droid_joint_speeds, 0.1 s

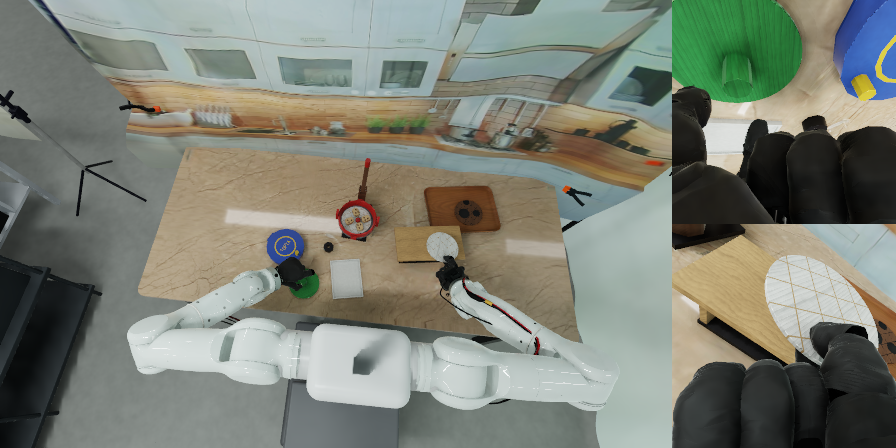R joints -67 -3 21 -123 136 -20 -31, 388 -317 150, 99 14 -6, 8 -10 99, 0, tips -17 -126 182, -5 -138 188, -24 -119 108, -11 -113 98, 0 -120 88. L joints 99 -16 -49 -113 60 -6 8, 283 189 62, -12 -22 -97, 88 -48 0, 37, tips -48 129 201, -37 169 196, -32 128 106, -16 126 95, -5 130 83. Camera -38 54 1332, 40 2 -92, 9 -100 1

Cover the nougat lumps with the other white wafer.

[0.22, -0.23, 0.17, -0.05, 0.06, 0.33, -0.43, 1.00, 0.000, 0.000, 0.000, 0.000, 0.000, 0.000, 0.000, 0.000, 0.000, 0.000, 0.000, 0.000, 0.000, 0.000, 0.000, 0.00, 0.00, 0.00, 0.00, 0.00, 0.00, 0.00, 0.56, 0.000, 0.000, 0.000, 0.000, 0.000, 0.000, 0.000, 0.000, 0.000, 0.000, 0.000, 0.000, 0.000, 0.000, 0.000]
